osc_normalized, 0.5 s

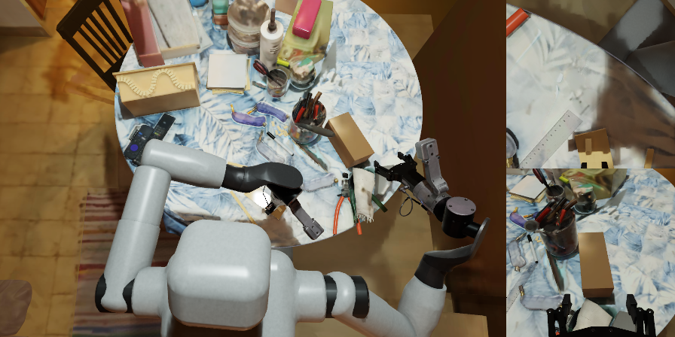R 359 -430 240, 74 32 -60, 38 -93 -3, 71. L 261 -118 49, 0 1 -100, -70 71 1, 18. Camera 40 -45 1177, 29 1 -96, 2 -100 0

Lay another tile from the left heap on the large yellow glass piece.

[0.000, 0.000, 0.000, 0.000, 0.000, 0.000, -1.00, 0.022, 0.036, 0.077, -0.003, -0.008, 0.002, 0.29]
